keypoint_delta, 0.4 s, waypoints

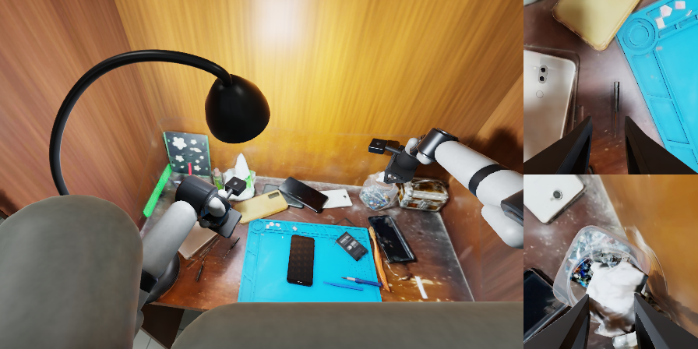R 401 586 558, -10 96 26, 54 -16 82, 34. L -89 605 390, 18 94 30, 86 0 -51, 26. Base. Camera 705, 0 72 70, 100 0 0

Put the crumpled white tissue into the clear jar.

R497509502492501491504497509 L500500500504500498496500503 B500500500
